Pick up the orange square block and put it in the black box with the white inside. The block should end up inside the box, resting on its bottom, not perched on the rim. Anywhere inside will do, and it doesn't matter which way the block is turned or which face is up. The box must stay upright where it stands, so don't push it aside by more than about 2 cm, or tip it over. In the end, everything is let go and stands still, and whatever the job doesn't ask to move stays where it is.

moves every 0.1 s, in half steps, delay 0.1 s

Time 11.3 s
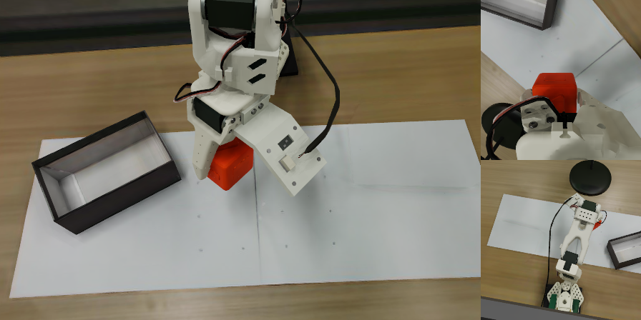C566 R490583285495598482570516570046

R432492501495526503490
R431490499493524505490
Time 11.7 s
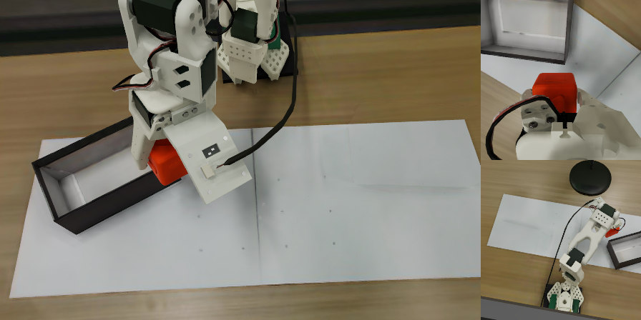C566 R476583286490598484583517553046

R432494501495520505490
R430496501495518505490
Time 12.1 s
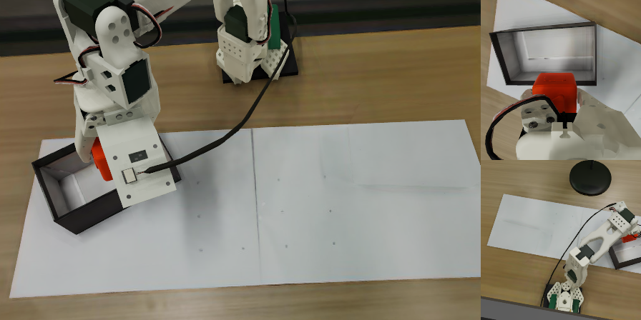C566 R461585287486598486591519537046

R457524501504506499490
R476534497510500492490
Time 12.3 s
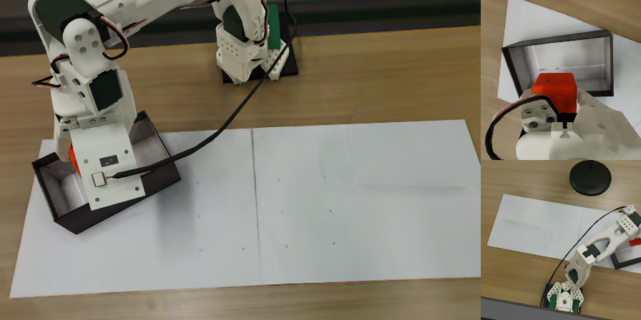C566 R457587288486598487592518534046

R491536496510496492490
R497534497508496494490
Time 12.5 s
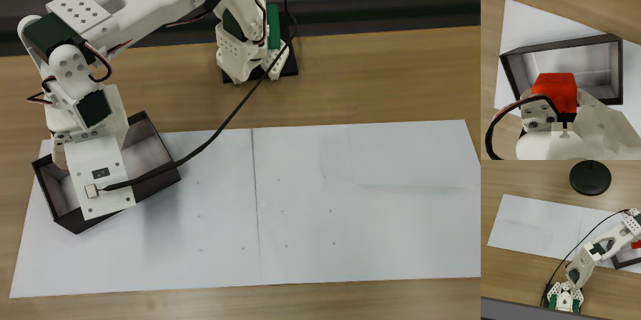C566 R455592288491599493593511535046

R499530496508496494490
R498528498508496494490
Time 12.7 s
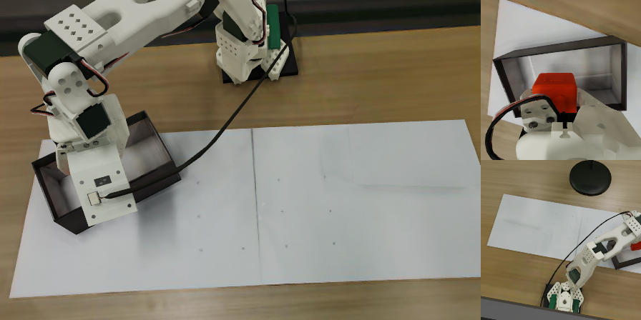C566 R455595288492600495593509535046

R498522498
R497516493
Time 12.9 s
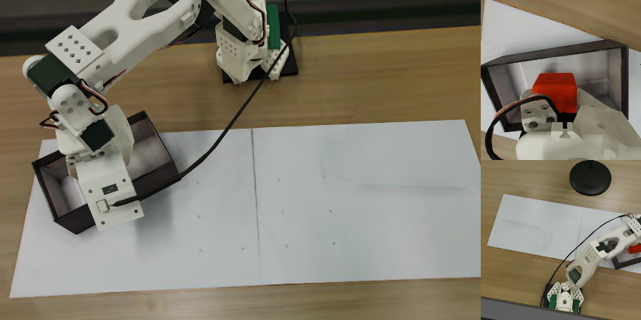C566 R455599288496600499593504535046

R497506495
R498506498
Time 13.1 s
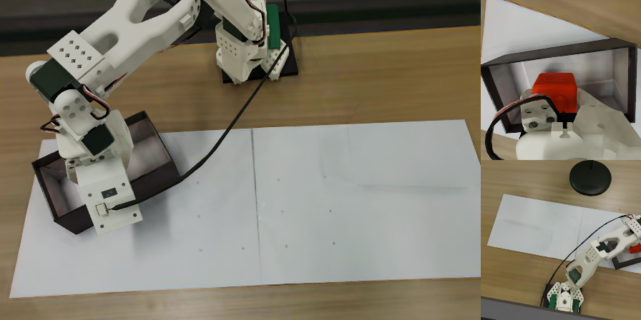C566 R454600288495600498593506535046

R499508496
R501506496
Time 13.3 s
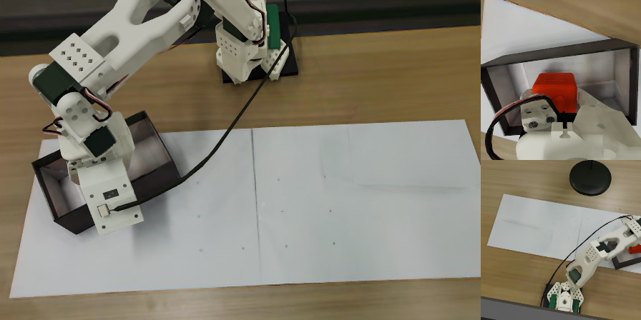C566 R454601288495600498593506535046

R499504496
R497506495
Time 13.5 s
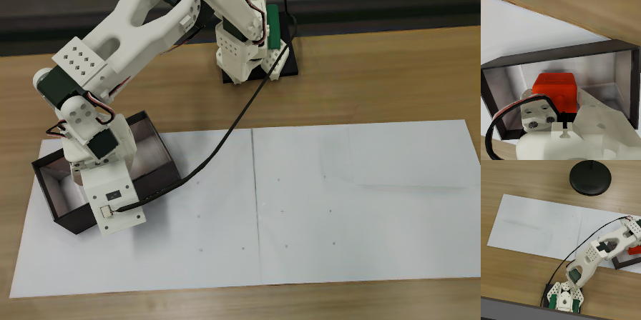C566 R454602288495600498593506535046

R499504496
R502498500500498500490
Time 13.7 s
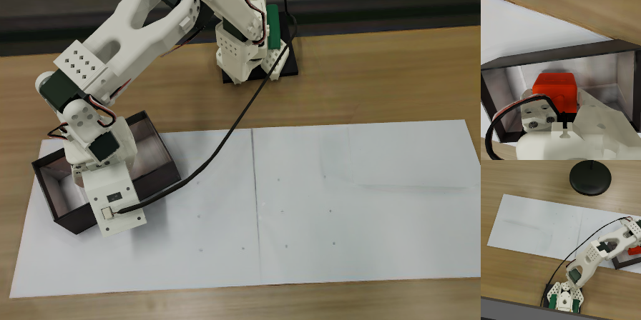C566 R454604288495600498593506535046

R505492503502498498490
R506494501
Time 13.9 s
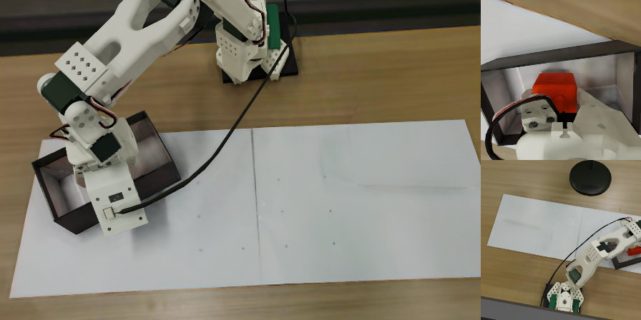C566 R455604288496600499593504535046

R502494498
R499492496
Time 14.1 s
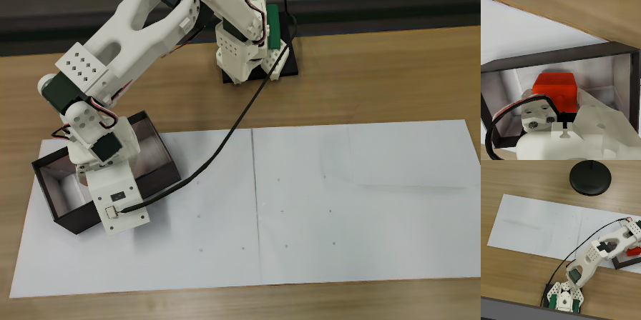C566 R455604289497600500593503536046

R499492496
R497492495
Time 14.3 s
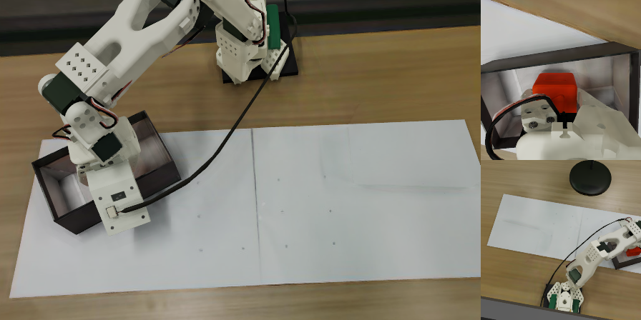C566 R455604289497600500593503536046

R497492495
R499492496
R499492496
R499492496
R499492496
R497492495
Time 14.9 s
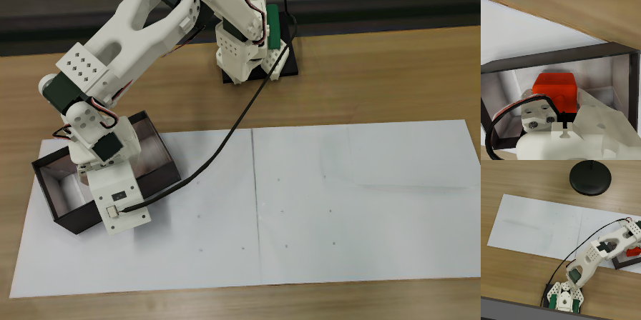C566 R455604289497600500593503536046

R497490493
R497490495
R498494498
R499494496
R497492493
R497492495
R499492496
R499492496
R497492495
R497492495
R499492496
R499492496
R497492495
R497492493
R501492496497496503519
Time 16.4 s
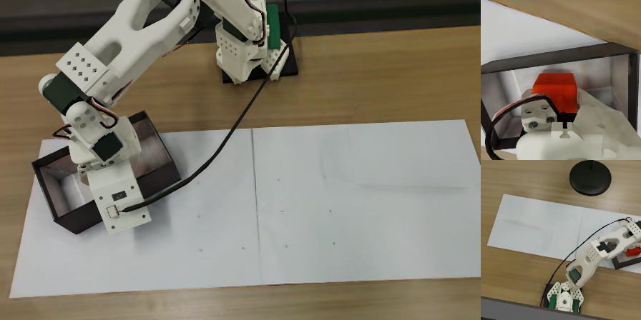C566 R455604289497600500593502535046

R507492497498496502519
R505466497497496503516
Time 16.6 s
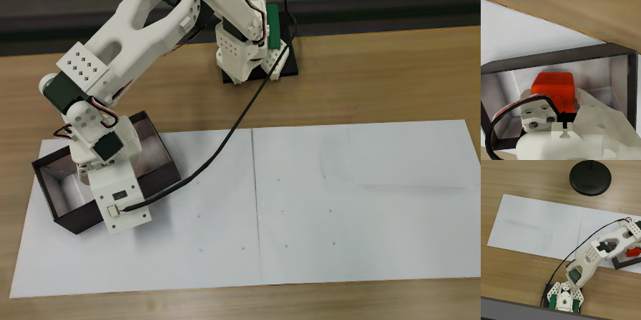C566 R456604289498600501593502535054

R501442496
R499428494490496510500
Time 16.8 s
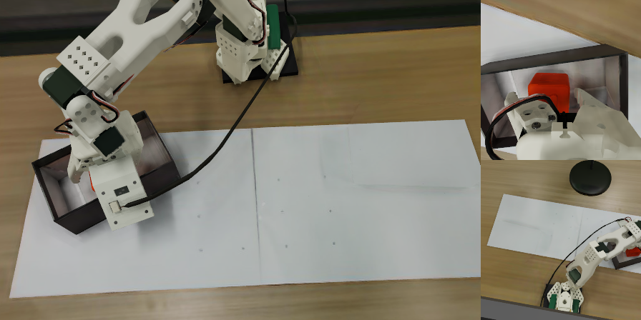C566 R457602290499600502593501535063

R497424493482496518500
R509430504479496520500
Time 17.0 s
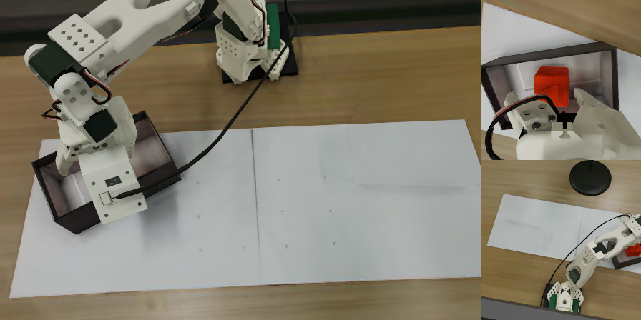C566 R456595290495600498593505535063

R521438515479496520500
R529452525482496516500
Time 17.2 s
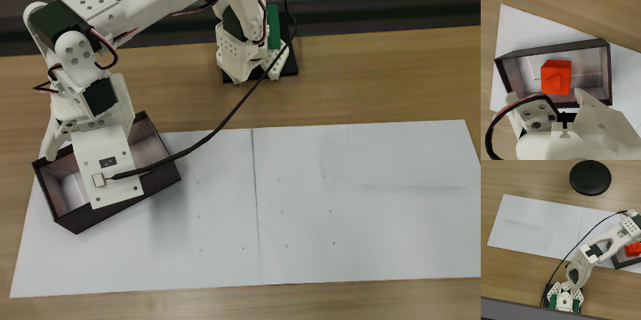C566 R458587291487599489592516535063

R529458527484496517500
R517476514490496510500
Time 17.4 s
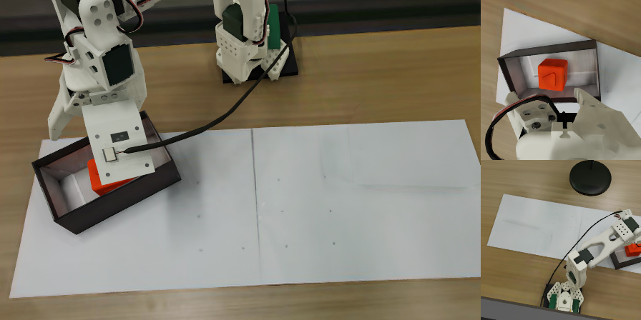C566 R460584294483597485592521534063

R506488501495496505500
R503494497
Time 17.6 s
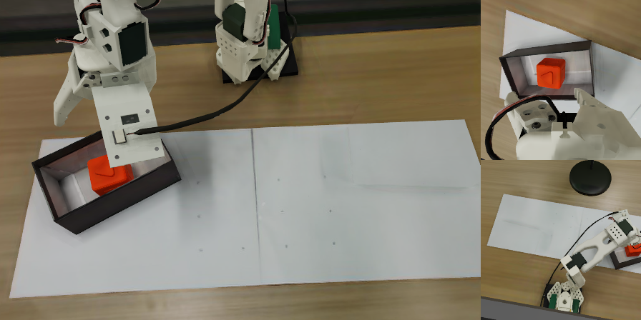C566 R462582295481597483591524533063

R501496496
R501496496
R501494496
R501494496
R501494496
R500494498
R500494498
R501494496
R501494496
R503494497
R501494496
R501494496
R501494496
R501494496
R501494496
R500494498
R501494496
R501494496
R501494496
R501494496
R501494496
R501494496
R501494496
R501494496
R500496498
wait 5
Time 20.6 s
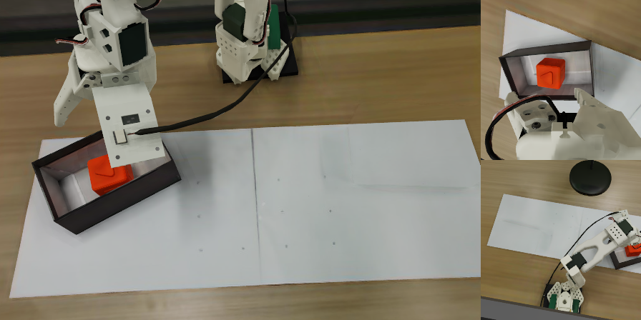C566 R462582295481597483591524534063

hold
hold
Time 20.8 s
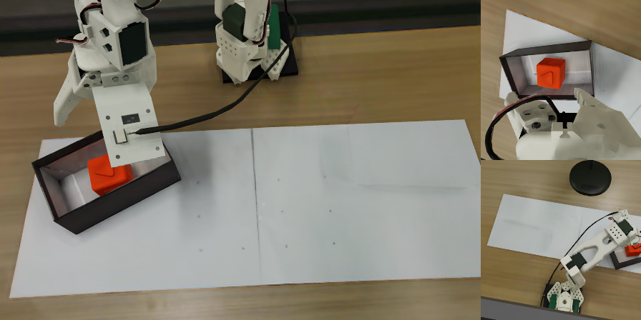C566 R462582295481597482591524534063

done
